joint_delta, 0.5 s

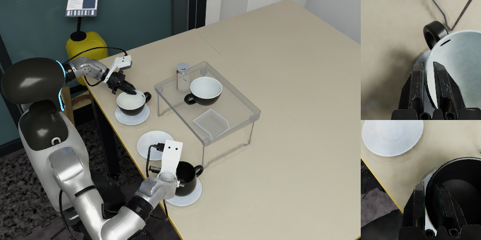R joints -8 -70 4 -22 57 45 35, 271 -154 92, 46 64 -62, 76 -64 -11, 10. L joints -23 65 -10 7 -53 46 -36, 342 230 74, 64 -48 -60, -48 -86 18, 10. Camera -50 -730 1020, 36 58 -73, 85 -52 1

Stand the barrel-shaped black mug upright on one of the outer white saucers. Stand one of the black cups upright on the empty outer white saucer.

R498516530521478482510517 L509485487526514472484518
